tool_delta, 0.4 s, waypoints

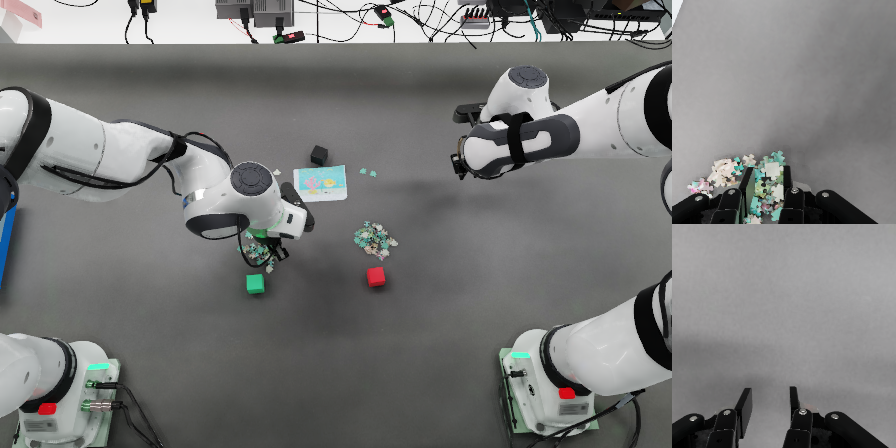R 358 940 549, 0 100 0, 99 0 16, 35. L -139 991 363, -1 100 0, 53 1 -85, 28. Camera 1024, 2 92 40, 100 -2 0

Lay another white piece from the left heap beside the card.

R500500500500500500501 L501501513500500500499
